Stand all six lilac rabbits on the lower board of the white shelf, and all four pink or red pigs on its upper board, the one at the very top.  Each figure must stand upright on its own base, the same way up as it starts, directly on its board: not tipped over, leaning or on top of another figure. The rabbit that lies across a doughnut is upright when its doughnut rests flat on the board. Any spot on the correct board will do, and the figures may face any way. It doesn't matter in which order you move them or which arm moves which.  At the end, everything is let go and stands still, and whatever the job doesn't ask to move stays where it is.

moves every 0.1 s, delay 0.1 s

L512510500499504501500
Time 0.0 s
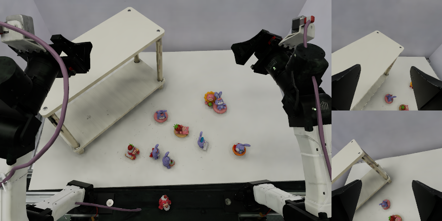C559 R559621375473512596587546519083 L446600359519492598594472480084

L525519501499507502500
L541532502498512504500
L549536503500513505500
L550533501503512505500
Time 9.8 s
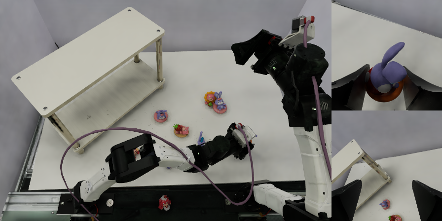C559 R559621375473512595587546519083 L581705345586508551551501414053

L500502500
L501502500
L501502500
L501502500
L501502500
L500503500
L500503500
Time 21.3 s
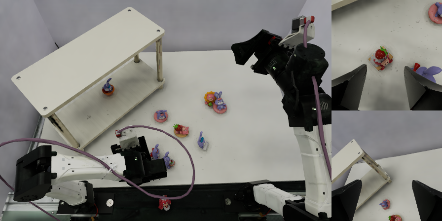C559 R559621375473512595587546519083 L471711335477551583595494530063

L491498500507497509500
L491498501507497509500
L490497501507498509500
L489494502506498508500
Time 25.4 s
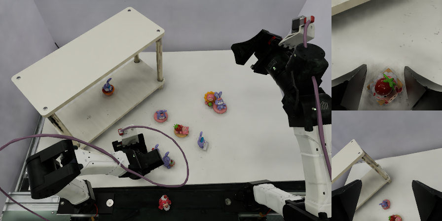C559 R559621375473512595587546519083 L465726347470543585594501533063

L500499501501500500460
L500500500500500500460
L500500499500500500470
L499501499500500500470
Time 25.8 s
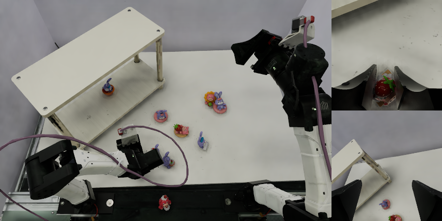C559 R559621375473512595587546519083 L464726347470542586594500533030

L500501499500500500470
L499490499
L500480498
L500462498
L503447498
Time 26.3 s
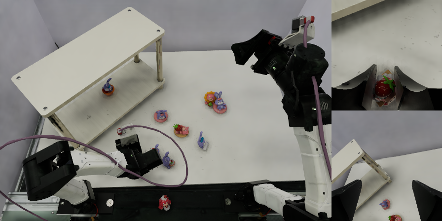C559 R559621375473512595587546519083 L463724347470542586594501533030

L503440499
L499442498
L495463496498499504490
L494480496497499505490
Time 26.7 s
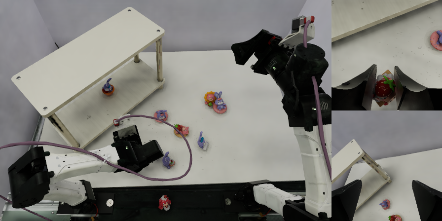C559 R559621375473512595587546519083 L465707348471542586594497533030

L496493497498499504490
L498497498
L502496500
L504496500
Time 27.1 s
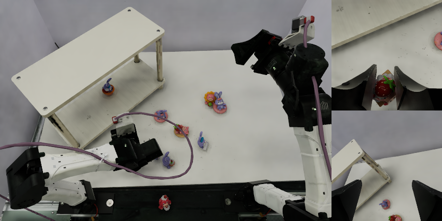C559 R559621375473512595587546519083 L463704347469542585594502534030

L504496501
L504497501
L502499500
hold
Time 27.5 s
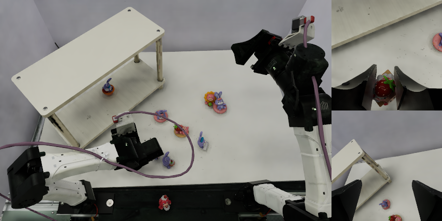C559 R559621375473512595587546519083 L464703347468542585594501534030

hold
hold
hold
L496484501500501500490
L492469503499502500490
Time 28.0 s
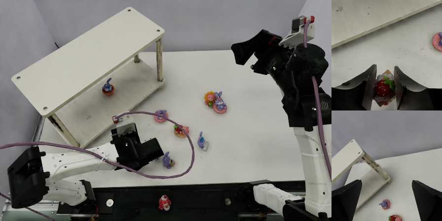C559 R559621375473512595587546519083 L464703347469542585594501534030

L485448504499504500490
L479434503498505500490
L472431500497506502490
L471434497495508505490
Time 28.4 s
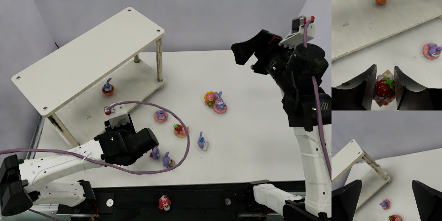C559 R559621375473512595587546519083 L461686349472540587594495533030

L470441494493510506490
L470443493492511507490
L470444491492511506490
L471444490492512505490
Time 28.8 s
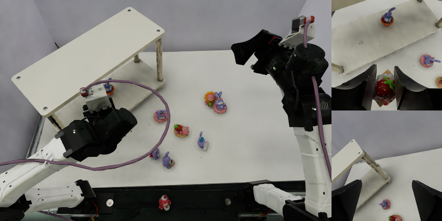C559 R559621375473512595587546519083 L452663349474539589595494530030

L471446489492513504490
L471447488493514503490
L470451489494513503490
L471454490494513504490
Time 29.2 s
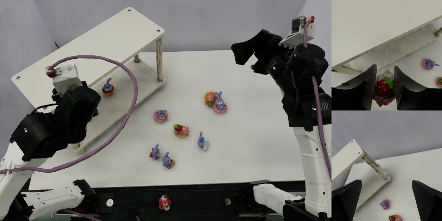C559 R559621375473512595587546519083 L439642347476539589596494528030

L473465496494511505490
L477473501495511505490
L483485508494511505490
L486488511496512504490
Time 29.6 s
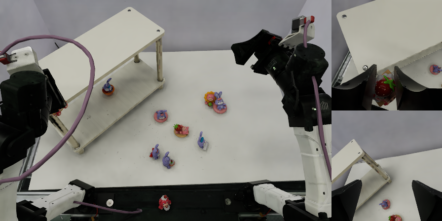C559 R559621375473512595587546519083 L423628343470540587594496534030

L488489516498514502490
L488489520500515501490
L494495532502517500490
L500501544503518500490
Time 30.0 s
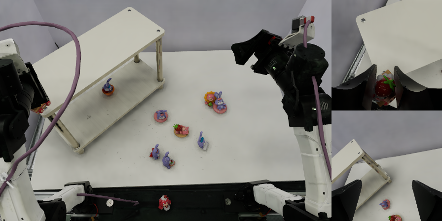C559 R559621375473512595587546519083 L412627344465545582592501539030

L506506553505518500490
L506507557507516500490
L503505552509512501490
L502502546510510501490
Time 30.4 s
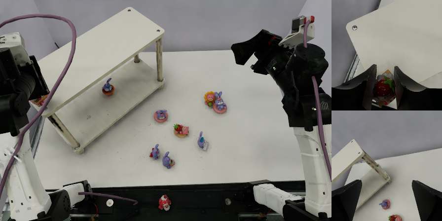C559 R559621375473512595587546519083 L410634355472551581595501531030

L503497535512509501490
L504494529512508501490
L504495523511508501490
L505494518511508501490
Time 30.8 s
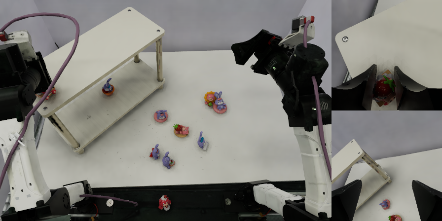C559 R559621375473512595587546519083 L409639363474551582595501530030

L506493514510508501490
L506495512508507501490
L506497512507507501490
L506498512506507501490
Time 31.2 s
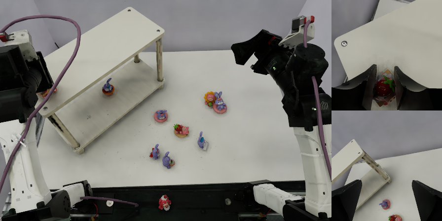C559 R559621375473512595587546519083 L409639364473547584595501530030

L507498510506507500490
L508498509505508500490
L508498509504508500490
L508499509504508500490
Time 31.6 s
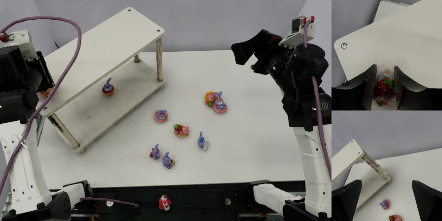C559 R559621375473512595587546519083 L408639365473545585595501530030

L507499509504507500490
L507499507503507500490
L506499505502505499490
L505499503501504499490
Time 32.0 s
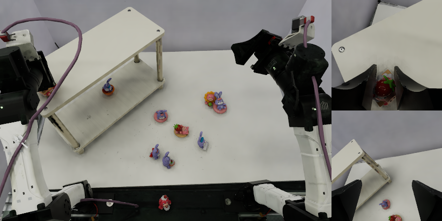C559 R559621375473512595587546519083 L409639367476543587596501527030

L503499502
hold
hold
hold
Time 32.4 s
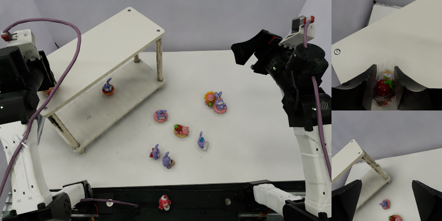C559 R559621375473512595587546519083 L411639367479543588597499523030

hold
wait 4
L499499500500499500535
L499499500500499500535
L500499500500500500533
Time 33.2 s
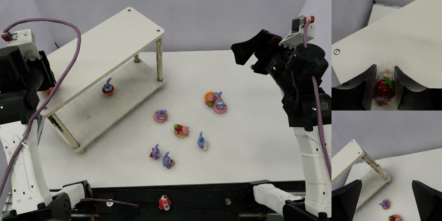C559 R559621375473512595587546519083 L411639367480543588597499523046

hold
L500498499
L500498499
L500498499
L500498499
L500498499
L500498499
L500498499
L500498499
L501498500
hold
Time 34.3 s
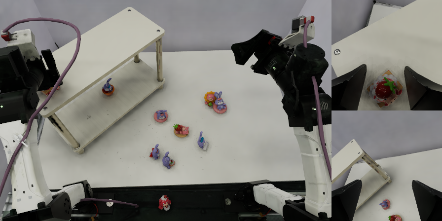C559 R559621375473512595587546519083 L410639367479543588597499523064

hold
hold
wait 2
R502515504500497497500 L503494490
R505531508499494494500 L505487480
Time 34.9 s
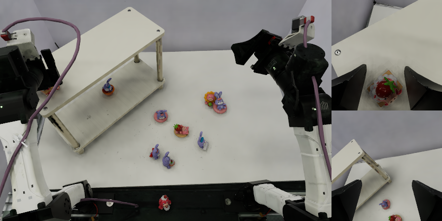C559 R559621375473512595587546519083 L410639367479543588597499523064

R509553512499490490482 L508479468
R512564515500488487482 L510476459
R511567514503484485486 L510480459
R510563512506482485500 L508487462497500499500
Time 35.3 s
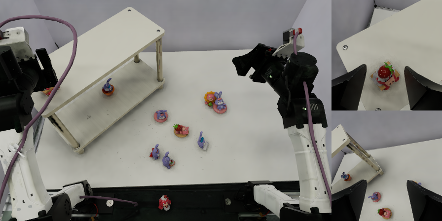C559 R563640379469521593589541521066 L412630360479539589597499523064

R510559510508480485500 L505500475495500499500
R510557509510480485500 L502509486494500499500
R509558508511480486500 L501513494494500499500
R510563508510480486500 L500511498495500499500
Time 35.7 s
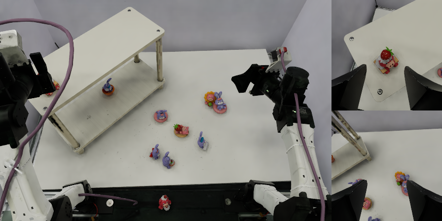C559 R567663382458526587589531534065 L414626353478539589597499524064

R511567507510480486500 L500508499496500499500
R511566505510480486500 L500508499496500499500
R509564504512480487500 L500506500
R507561503513480488500 L500503500
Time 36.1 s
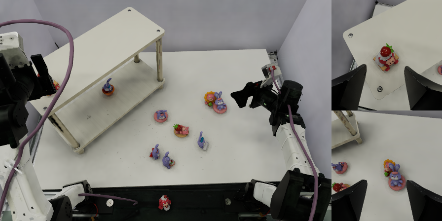C559 R572689383447530579585520549065 L414628352478542588597499524064

R503554504513481489500
R500546505513482489500
R495532507514484491500
R492524507513486492500
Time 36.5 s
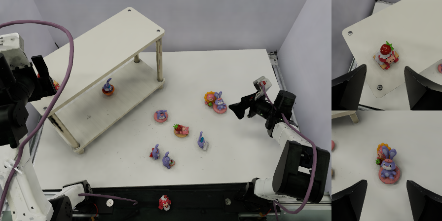C559 R573705385439530573578511561065 L414628351479543588597499524064

R493513504510490495500
R494505501507493497500
R496501498505495498500
R495502496502496499500
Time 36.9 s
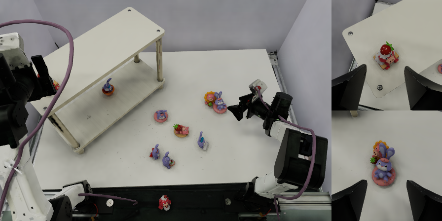C559 R573709388436527572574500567065 L414628351479542588597499524064

R495504495501496500500
R495504494500497501500
R495505494499497501500
R497504496
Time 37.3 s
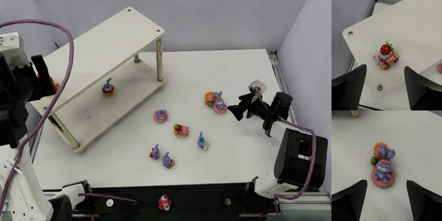C559 R572709387434526571573499568065 L414628351479543588597499524064

R498502498
R499502499
R500502499
hold
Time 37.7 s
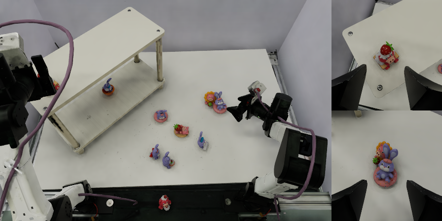C559 R572710386433526570572499569065 L414628351479543588597499524064

hold
hold
hold
hold
hold
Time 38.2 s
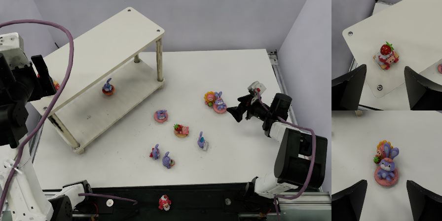C559 R572710386433526569572500570065 L414628351479543588597499524064

hold
hold
R493507509
R485516516
R477523524
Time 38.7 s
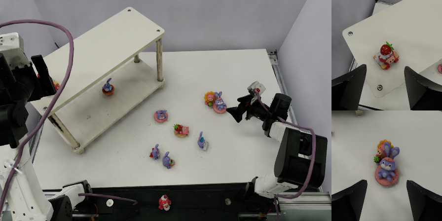C559 R571712386432527568571501570065 L414628351479543588597499524064

R476524530503502500500
R486512527505504499500
R491505528506505499500
R493499530508506499500
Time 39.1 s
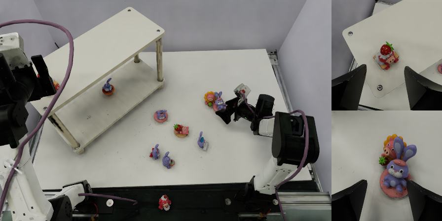C559 R562723390430530564569505573065 L414628351479542588597499524064

R492500528506505499500
R493499527506504500500
R499492523507505500500
R502490518506505500500
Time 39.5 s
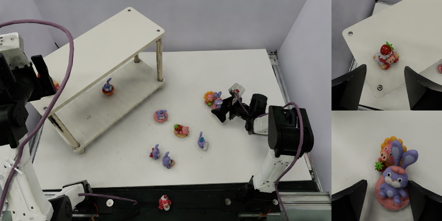C559 R559727394430529565569503572065 L414628351479542588597499524064

R503489514505504500500
R502487513505503500500
R502488512504503500500
R502488512504503500500
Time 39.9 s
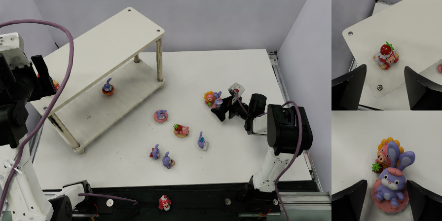C559 R559727396431529567570502571065 L414628351479542588597499524064

R502489511504503500500
R501491507503502500500
R501495504502501500460
R500497501501500500460
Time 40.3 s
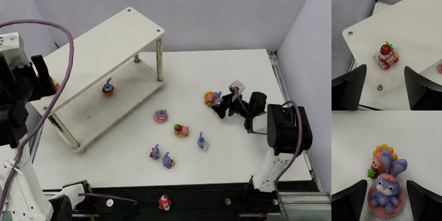C559 R559725398433527569572500570060 L414628351479542588597499524064

R500497501501500500460
R500498500501500500463
R500498500501500500463
R500498500501499500463
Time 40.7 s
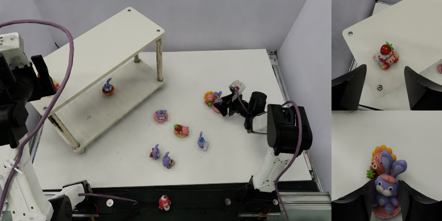C559 R559725398433527569572500569037 L414628351479542588597499524064

R500488499
R500478499
R501460498
R501445498
R501442497
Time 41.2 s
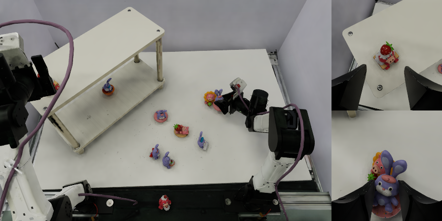C559 R559718399433525570572499569037 L414628351479542588597499524064

R500448494497499500490
R500475492493499501490
R500497490491499501490
R500511491491499501490
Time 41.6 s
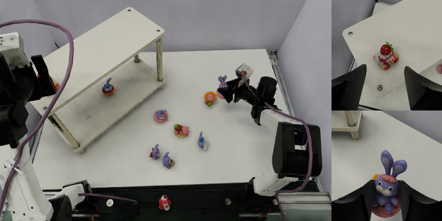C559 R560699400433521571572494569037 L414628351479542588597499524064

R499513492492499501490
R499509494495499500490
R500507495496499500490
R500505496
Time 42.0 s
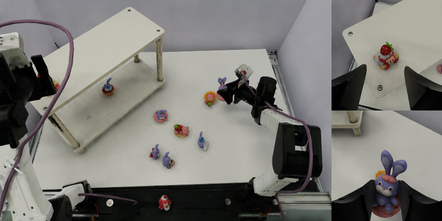C559 R559701399433525570572498569037 L414628351479542588597499524064

R500503497
R499500498
hold
R499498500
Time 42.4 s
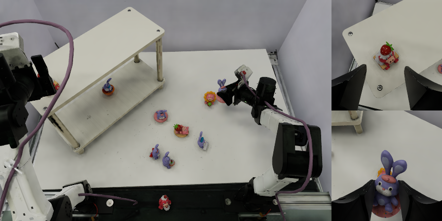C559 R559703398433527569572501569037 L414628351479542588597499524064

R500498500
R500498501
R500498501
R500498501
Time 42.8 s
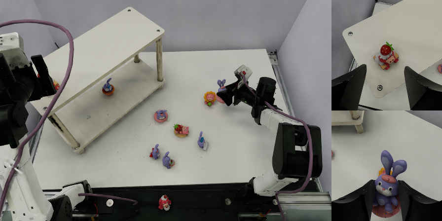C559 R559703398432527569571501570036 L414628351479542588597499524064

R500498501
R500498501
R500498501
R485494505
R470491510501499500490
R450489516
R437489520500500501490
R434495519498503502490
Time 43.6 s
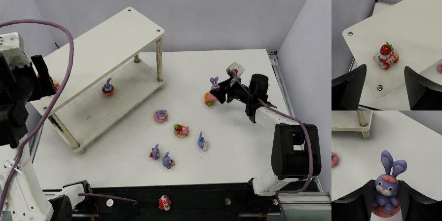C559 R548699399429526565567497574036 L414628351479542588597499524064

R436500518497506502490
R438500513497509501490
R438496510498510501490
R437493507498511502490
